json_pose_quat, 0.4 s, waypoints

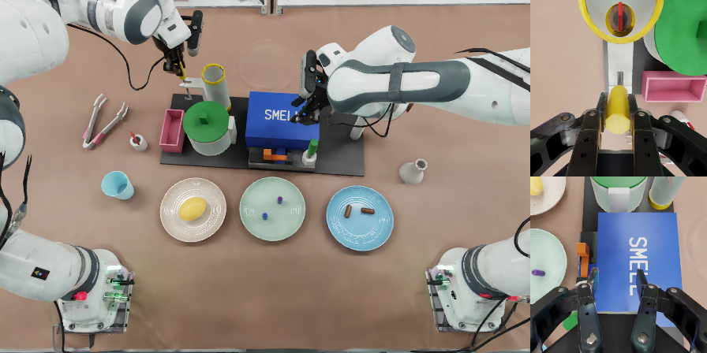R 416 -50 200, 4 54 -84, 100 -7 -1, 46. L 563 285 199, 1 -1 -100, -100 7 -1, 22. Camera -81 26 1034, 34 1 -94, 0 -100 -1
{"right": {"position": [0.416, -0.050, 0.200], "rotation": [0.195, -0.703, -0.652, -0.206], "gripper": 0.046}, "left": {"position": [0.563, 0.285, 0.199], "rotation": [0.001, -0.680, 0.733, -0.006], "gripper": 0.022}}

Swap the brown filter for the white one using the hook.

{"right": {"gripper": 0.047}, "left": {"position": [0.566, 0.327, 0.232], "rotation": [-0.001, -0.681, 0.732, 0.000], "gripper": 0.000}}
